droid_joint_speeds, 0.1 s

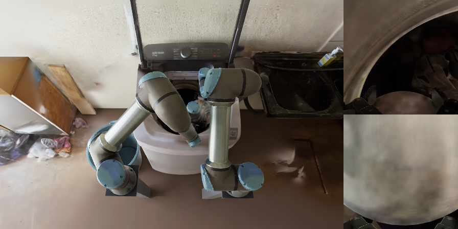R joints 90 -38 96 -138 -97 22, 594 -199 -181, -17 -11 -98, 33 93 -16, 87. L joints 31 -39 112 -175 -93 -39, 411 -135 -186, 6 -18 -98, 34 93 -15, 88. Camera -132 30 1043, 46 1 -89, 2 -100 -1

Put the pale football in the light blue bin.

[0.00, -0.09, 0.02, 0.07, 0.00, 0.00, 0.01, 0.00, -0.11, 0.02, 0.09, 0.00, 0.00, 0.00]
